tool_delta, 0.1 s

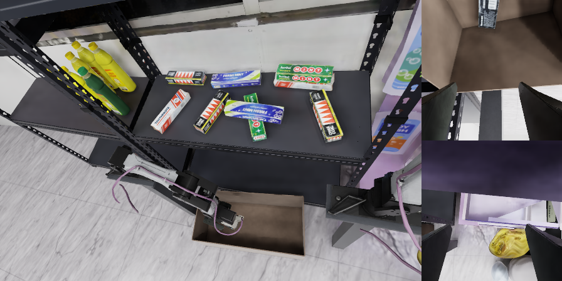R 523 510 208, 21 54 81, 97 -3 -24, 87. L -357 1167 294, -11 99 9, -40 3 -91, 73. Camera 732, -26 82 51, 95 30 0

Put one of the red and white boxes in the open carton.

R500500500 L510493428500499483501
